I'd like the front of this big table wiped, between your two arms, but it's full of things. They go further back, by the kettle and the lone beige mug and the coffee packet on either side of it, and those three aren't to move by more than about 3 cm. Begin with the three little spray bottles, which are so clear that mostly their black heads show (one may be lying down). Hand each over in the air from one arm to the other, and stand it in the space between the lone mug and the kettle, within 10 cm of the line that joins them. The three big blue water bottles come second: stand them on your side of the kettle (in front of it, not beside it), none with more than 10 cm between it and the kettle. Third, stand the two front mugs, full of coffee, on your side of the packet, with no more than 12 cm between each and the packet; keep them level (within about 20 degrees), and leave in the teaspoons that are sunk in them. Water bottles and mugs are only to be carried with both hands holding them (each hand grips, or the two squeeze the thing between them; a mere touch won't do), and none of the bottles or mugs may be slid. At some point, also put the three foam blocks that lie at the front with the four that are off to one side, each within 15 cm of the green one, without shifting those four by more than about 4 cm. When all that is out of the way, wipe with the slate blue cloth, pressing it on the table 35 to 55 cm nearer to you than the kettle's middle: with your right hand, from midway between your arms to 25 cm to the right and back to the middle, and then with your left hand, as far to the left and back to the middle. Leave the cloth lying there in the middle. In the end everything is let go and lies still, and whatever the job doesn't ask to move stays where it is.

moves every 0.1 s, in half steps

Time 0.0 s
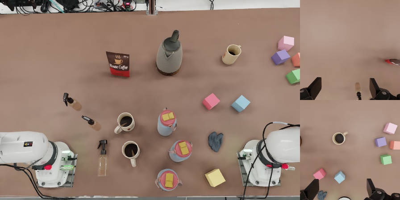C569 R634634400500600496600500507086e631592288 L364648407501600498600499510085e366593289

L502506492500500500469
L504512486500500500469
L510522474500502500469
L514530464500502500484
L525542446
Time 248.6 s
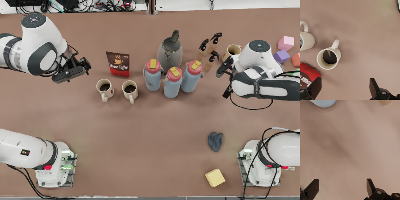C569 R596731347506600493564502577086e628591266 L409697353499600500409500459085e365595247

R437490435506480500500
R437490431506478500500
R439490427506478500500
R447490429506480500500
R449490423506478500500
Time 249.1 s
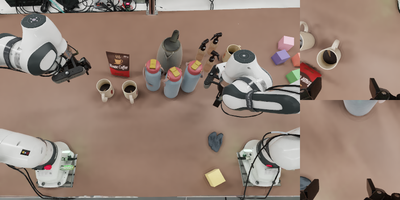C569 R581731337506600494552502586086e628591263 L409697353499600500409500459085e365595247

R453490419506478500500
R459490422506480500500
R461490418506480500500
R463490416506478500500
R469490420506480500500
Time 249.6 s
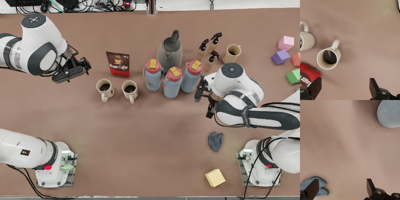C569 R569731324507600495538502593086e630591260 L409697353499600500409500459085e365595247

R471490416506480500500e535512440
R475490414506480500500e537512442
R481488418506480498500
R485488416506480498500
R485488414506480498500
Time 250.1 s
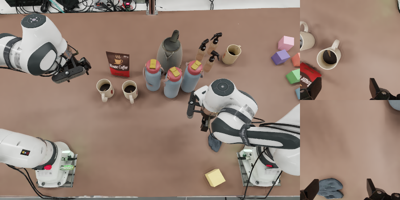C569 R560732309507600496524502597086e631592257 L409697353499600500409500459085e365595247

R489488418506482500500
R489490416506480500500
R491490414506480498500
R495490420506480498500
R497490416506480498500
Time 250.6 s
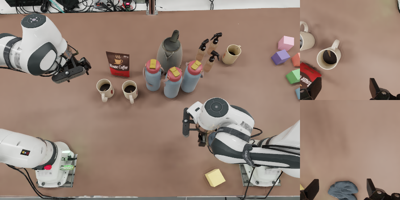C569 R554732293508600497509502600086e633592255 L409697353499600500409500459085e365595247

R497488414504478498500
R497486420504480498500
R501486416506478496500
R503488414506478494500
R507490418506478494500
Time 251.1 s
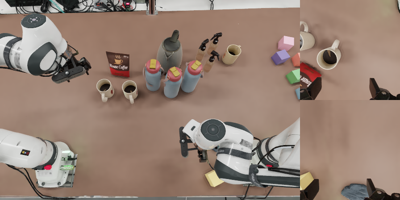C569 R551732277510600499493501600086e635593253 L409697353499600500409500459085e365595247

R513492414504478494500
R521494412504476492500
R525496418504478492500
R533498418506478490500
R541502418506478490500
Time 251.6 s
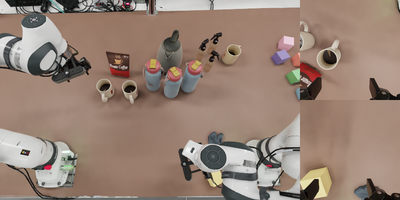C569 R553733260514599503477501597086e638593252 L409697353499600500409500459085e365595247

R543502426506480490500
R549502433506480490500
R551502443506484490500
R549502453506486490500
R540500466504490492500
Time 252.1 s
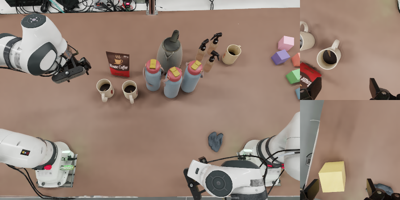C569 R560734247519598507464501593086e640594251 L409697353499600500409500459085e365595247

R536498474504494492500
R534498482504496494500e524506488
R532498484506496494500e524508486
R526498490506496496500
R524496494506498496500
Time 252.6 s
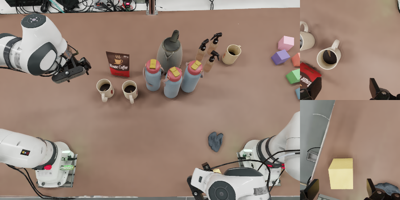C569 R564735242522597508459502591086e641594250 L409697353499600500409500459085e365595247

R522494498506498498500
R524494498506498498500
R524494496506498498500
R522494498506500498500
R518492502
